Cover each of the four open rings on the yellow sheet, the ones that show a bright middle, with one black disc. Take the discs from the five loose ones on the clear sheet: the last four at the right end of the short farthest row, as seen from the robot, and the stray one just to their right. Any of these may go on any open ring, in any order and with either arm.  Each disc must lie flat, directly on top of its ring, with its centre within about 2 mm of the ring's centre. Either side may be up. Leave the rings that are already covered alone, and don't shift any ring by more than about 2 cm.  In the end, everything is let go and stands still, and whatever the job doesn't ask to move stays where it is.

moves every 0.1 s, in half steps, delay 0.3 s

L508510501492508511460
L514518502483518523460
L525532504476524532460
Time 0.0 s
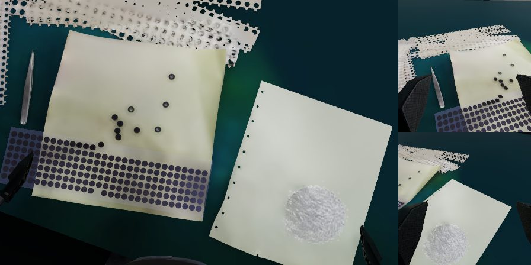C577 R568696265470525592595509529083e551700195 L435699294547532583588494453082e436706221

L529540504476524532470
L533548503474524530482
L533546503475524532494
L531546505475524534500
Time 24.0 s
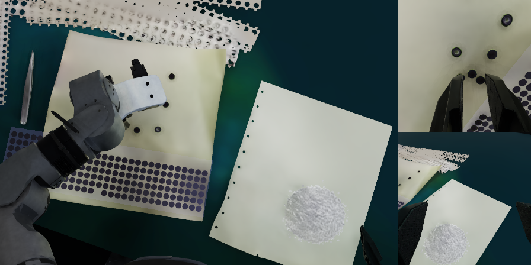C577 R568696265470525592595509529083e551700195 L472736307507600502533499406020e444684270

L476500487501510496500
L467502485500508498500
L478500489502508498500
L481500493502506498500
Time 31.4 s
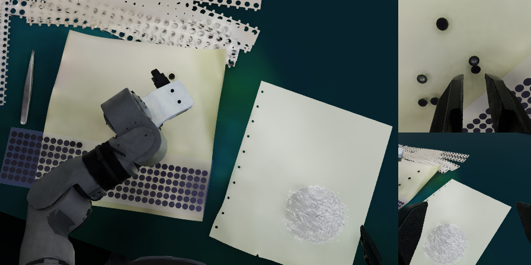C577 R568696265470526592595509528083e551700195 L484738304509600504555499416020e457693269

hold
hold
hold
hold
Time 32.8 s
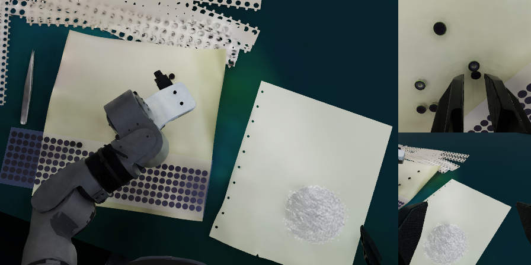C577 R569696265470526592595509528083e551700195 L485740305509599506554501416017e458695268

L497500496498500500491
L496498499498500500493
L498494500500498500493
L500494500500498500493
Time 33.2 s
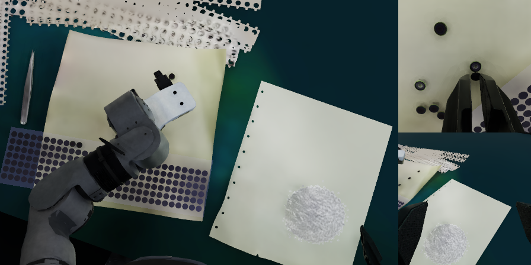C577 R569696265470526592595509528083e551700195 L485740305509599506554500416008e457694268

L498496502
L500496502
hold
hold
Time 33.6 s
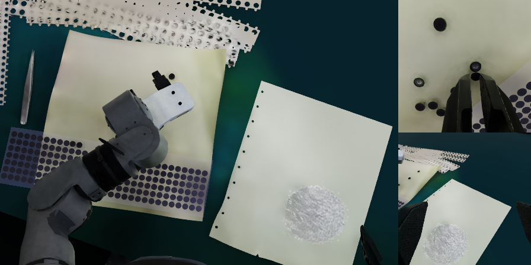C577 R569696265470526592595509528083e551700195 L485740304509600505555499416008e457694268

hold
hold
L500502498
L498504498
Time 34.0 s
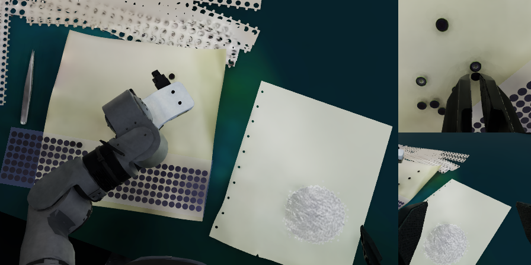C577 R569696265470526592595509528083e551700195 L485739304509599506555500416008e457694268

L498504498500500500514
L498502498500500500508
L498500500500500500505
hold
L496502501
hold
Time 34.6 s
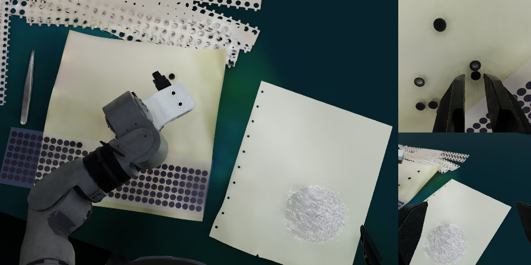C577 R569696265470526592595509528083e551700195 L485740304509599506554500416016e457694268

hold
L494494499497516505505
L490488498495532507505
L493488497497528507500
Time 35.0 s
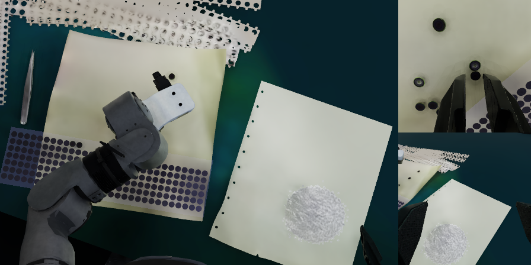C577 R569696265470526592595509528083e551700195 L485740304509599505554500416016e456694268

L503494495498518502500
L508498497498506500500
L504496499
L502496502
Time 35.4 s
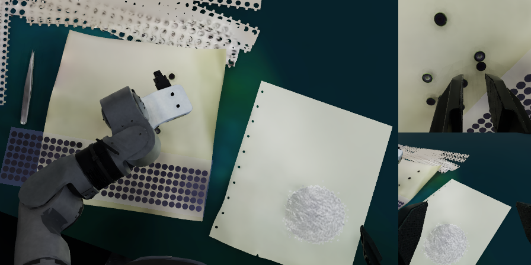C577 R569696265470526592595509528083e551700195 L483739304506600503544500410020e454692269

L504496499
hold
hold
hold
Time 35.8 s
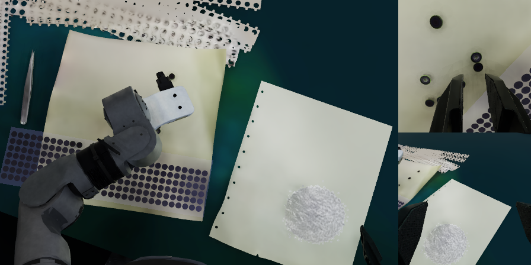C577 R569696265470526592595509528083e551700195 L483738304506600502542500409020e454692269

hold
L502506500
L504512499
L504512497
L502512498
L500512498
